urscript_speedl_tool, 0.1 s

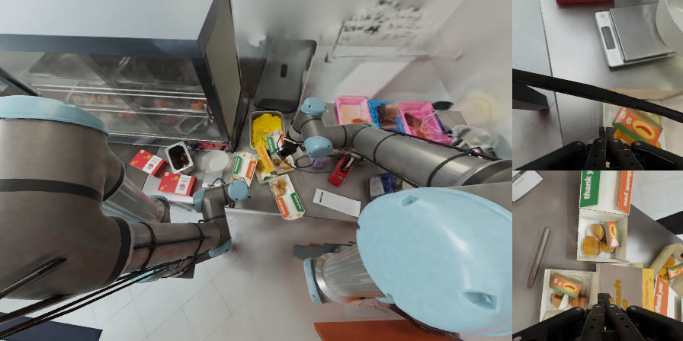R 111 700 369, -22 97 -9, -90 -24 -36, 0. L -134 828 213, -19 96 19, 34 -12 93, 3. Camera 866, -3 92 40, 100 3 0

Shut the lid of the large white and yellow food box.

speedl(in_tool([0.000, 0.013, 0.022, 0.00, 0.00, 0.00]), a=5) # right
rq_move(255) # right
speedl(in_tool([0.010, -0.005, -0.004, 0.13, 0.07, -0.52]), a=5) # left
rq_move(255) # left
